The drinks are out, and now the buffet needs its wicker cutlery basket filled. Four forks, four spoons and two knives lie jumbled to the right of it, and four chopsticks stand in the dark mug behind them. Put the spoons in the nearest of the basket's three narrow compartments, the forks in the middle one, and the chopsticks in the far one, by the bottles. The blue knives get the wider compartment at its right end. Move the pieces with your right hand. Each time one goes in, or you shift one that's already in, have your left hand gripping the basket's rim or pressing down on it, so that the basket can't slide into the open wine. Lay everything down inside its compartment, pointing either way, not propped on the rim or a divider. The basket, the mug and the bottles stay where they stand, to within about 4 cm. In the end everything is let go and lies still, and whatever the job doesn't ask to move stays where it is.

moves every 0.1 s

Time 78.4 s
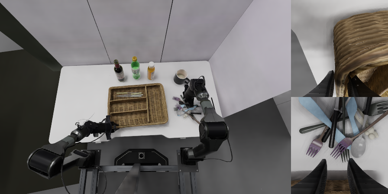C570 R567724325500600495514495401025 L457739286551585516491487599017

R505500495501475500500
R505500495502475500500
R505500495502475500500
R505500496502475500500
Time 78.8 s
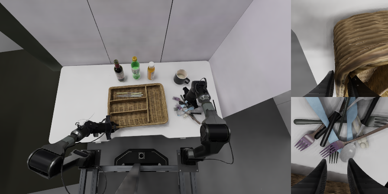C570 R569724322500600494538495408025 L457739286551585516491487599017

R505500496502474500500
R505500496502474500500
R505500496502475500500
R505500497502475500500
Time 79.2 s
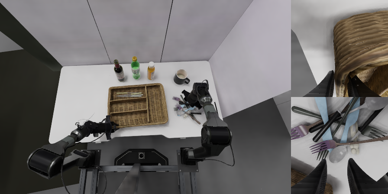C570 R571724319501600494566495425025 L457739286551585516491487599017

R505500497502475500500
R505500496502474500500
R505500496502474500500
R505500496502475500500
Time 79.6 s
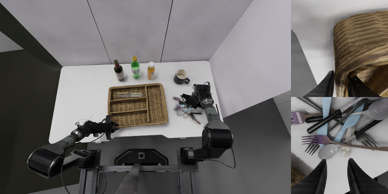C570 R573724316501600495584496447025 L457739286551585516491487599017

R505500497502475500500
R505500496503475500500
R505500496503475500500
R505500497502475500500
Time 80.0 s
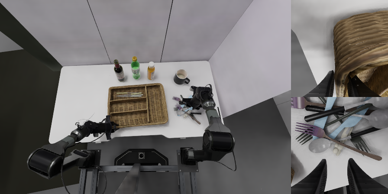C570 R575724313501600495596498472025 L457739286551585516491487599017

R505500497502474500500
R505500497502474500500
R505500496502474500500
R505500497502475500500
